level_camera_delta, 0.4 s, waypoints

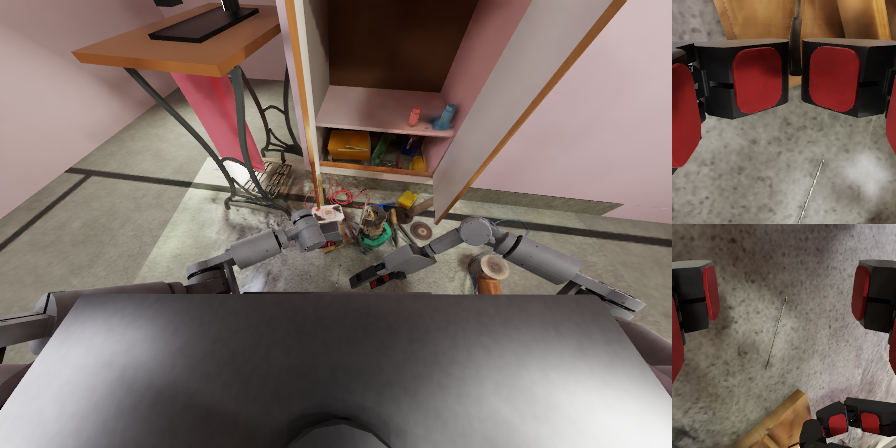R 115 804 214, -65 75 -16, -74 -66 -11, 106. L -44 875 435, 13 95 28, 98 -16 8, 2. Base. Camera 931, 0 84 54, 100 0 0

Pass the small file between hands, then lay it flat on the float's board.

R500500500 L502503500500500500498 B500500500
